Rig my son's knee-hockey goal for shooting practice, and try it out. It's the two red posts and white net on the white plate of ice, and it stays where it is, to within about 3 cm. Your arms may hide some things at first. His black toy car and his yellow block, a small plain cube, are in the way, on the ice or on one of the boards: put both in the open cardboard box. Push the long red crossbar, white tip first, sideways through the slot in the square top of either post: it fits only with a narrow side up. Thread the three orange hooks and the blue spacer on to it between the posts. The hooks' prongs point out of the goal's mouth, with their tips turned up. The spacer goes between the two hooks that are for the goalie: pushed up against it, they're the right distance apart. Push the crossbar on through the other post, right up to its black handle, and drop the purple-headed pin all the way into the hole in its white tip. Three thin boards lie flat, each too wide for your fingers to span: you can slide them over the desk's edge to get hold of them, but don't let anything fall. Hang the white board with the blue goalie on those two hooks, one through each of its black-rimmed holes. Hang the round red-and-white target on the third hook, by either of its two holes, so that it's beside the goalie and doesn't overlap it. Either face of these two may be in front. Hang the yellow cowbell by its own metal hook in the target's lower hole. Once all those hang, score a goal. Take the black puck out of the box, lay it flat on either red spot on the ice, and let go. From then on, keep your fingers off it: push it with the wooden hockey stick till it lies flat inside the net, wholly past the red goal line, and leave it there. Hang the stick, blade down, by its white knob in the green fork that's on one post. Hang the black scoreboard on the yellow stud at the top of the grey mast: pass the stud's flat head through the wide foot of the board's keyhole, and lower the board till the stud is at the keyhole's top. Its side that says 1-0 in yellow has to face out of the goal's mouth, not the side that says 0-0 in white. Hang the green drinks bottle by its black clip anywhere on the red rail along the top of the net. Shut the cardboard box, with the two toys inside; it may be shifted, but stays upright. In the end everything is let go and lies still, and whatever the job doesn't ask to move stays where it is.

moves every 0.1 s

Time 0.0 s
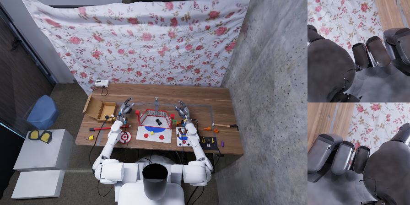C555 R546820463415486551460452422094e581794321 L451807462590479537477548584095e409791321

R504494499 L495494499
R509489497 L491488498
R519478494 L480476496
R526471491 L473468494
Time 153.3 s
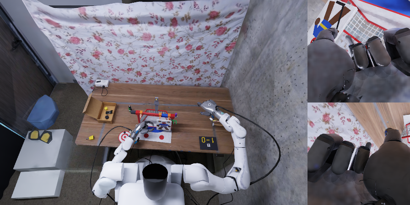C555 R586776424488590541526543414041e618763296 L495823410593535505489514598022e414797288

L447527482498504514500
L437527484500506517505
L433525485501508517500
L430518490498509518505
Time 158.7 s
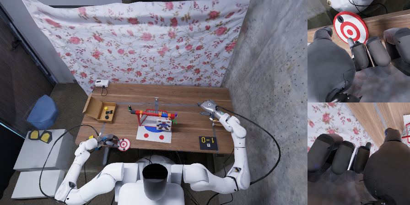C555 R586776424488590541526543414042e618763296 L420838374563570465483556581040e379760272

L477506470487475484500
L477509475485475486495
L478510480485475486495
L480510486485476487500
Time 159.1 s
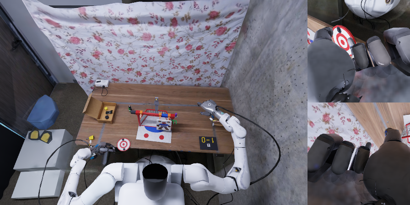C555 R586776424488590541526543414042e618763296 L412841364585547478472577558039e384762262

L481512490484477488500
L484511496483478489500
L486511501482478489500
L489511509482479489500
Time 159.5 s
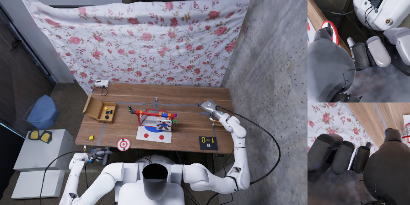C555 R586776424488590541526543414042e618763296 L406847361596529497473593524038e385764262

L492511514481480488500
L498509524481482488495
L501508532481483489495
L513504532488489493500
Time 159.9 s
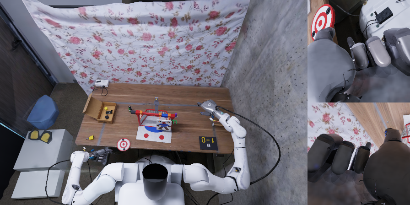C555 R586776424488590541526543414042e618763296 L406853367598515516486598489033e385770273

L522502529494494496500
L522500519498498498500
L516499512
L507499507
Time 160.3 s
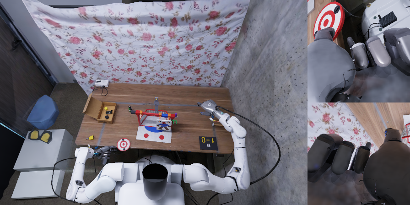C555 R586776424488590541526543414042e618763296 L413853372597514518489598485033e386774279

L502499503
L500499502e498497499
L499499502
L498500502
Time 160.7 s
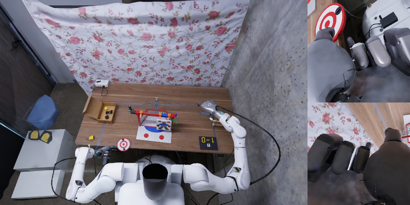C555 R586776424488590541526543414042e618763296 L413853372597513518489598485033e386774279

L498501502
hold
hold
hold
hold
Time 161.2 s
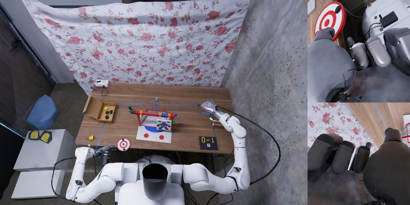C555 R586776424488590541526543414042e618763296 L413853373597514518489598485033e386774279

hold
L507500501501499500500
L514501502
L521501503500499499495
L522502504500499499495
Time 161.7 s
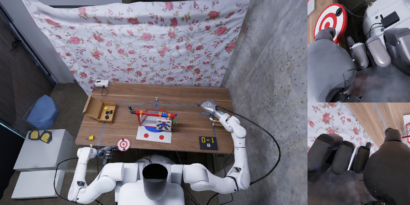C555 R586776424488590541526543414042e618763296 L418854373597514520489598485029e388776278

L520501505501500499494
L517501504501500499495e500500501
L510500502500500500478e497497501
L503500499500501500480
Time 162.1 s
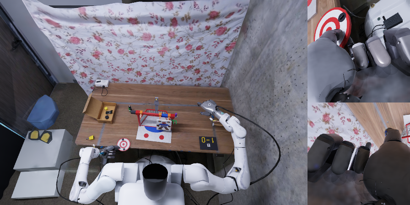C555 R586776424488590541526543414042e618763296 L422855375597513520489598486005e389778278

L500500500
L500500500
hold
hold
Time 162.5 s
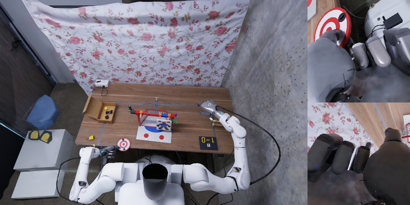C555 R586776424488590541526543414042e618763296 L422855375597513520490598486005e389778278

hold
L500500500500499500529
L500500500500499500529
L500500500500500500518
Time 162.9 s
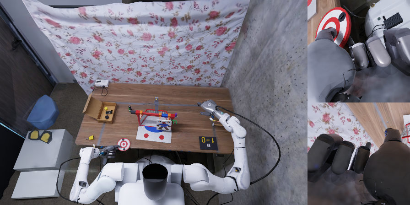C555 R586776424488590541526543414042e618763296 L422855375597513520490598486027e389778278

hold
hold
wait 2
L494499498
L487498496
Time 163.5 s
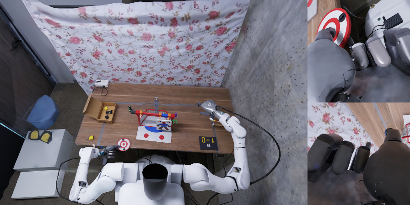C555 R586776424488590541526543414042e618763296 L421854374597513520490599486029e389777278

L481498495
L479497494
L482498495
L486499495e489487500
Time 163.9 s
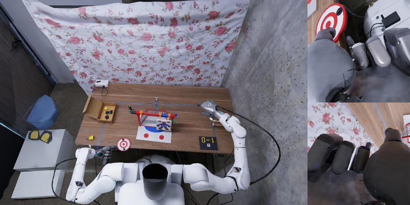C555 R586776424488590541526543414042e618763296 L415853373597513520490599487029e386774277

L493499497e492490501
L496501497
L499501499
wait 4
L507501501499500500500
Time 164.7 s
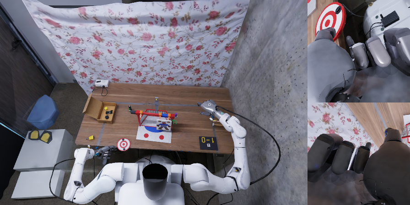C555 R586776424488590541526543414042e618763296 L413853372597514520489598486029e385772277

L514502503
L521502506500501500496
L522502507
L520501506500501499494
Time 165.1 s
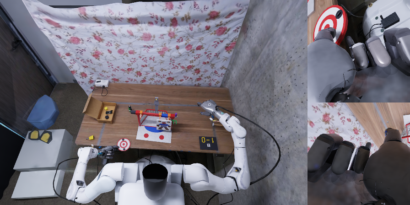C555 R586776424488590541526543414042e618763296 L420855374597514519489598484026e386774278

L516500505500500499495e500500502
L509500503501500500478e497497501
L503500500501501500479
L500501498
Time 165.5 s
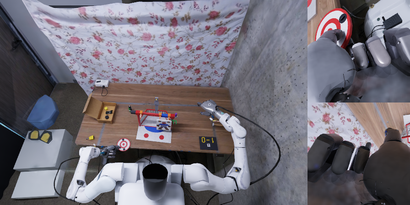C555 R586776424488590541526543414042e618763296 L423855375597513519489598486005e386774279

hold
hold
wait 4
L500492500
L500484500
